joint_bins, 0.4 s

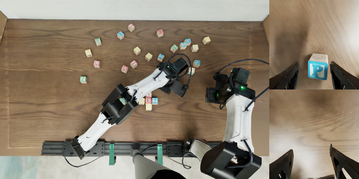R joints -26 76 55 -56 -1 -20, 242 -364 127, 22 -10 -97, -9 -99 9, 60. L joints -51 140 119 -55 8 72, 320 -177 33, 5 -26 -96, -83 52 -19, 52. Camera 29 18 909, 30 -1 -95, 1 -100 1

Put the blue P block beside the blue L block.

128 128 128 128 128 128 151 128 129 130 126 128 128 46
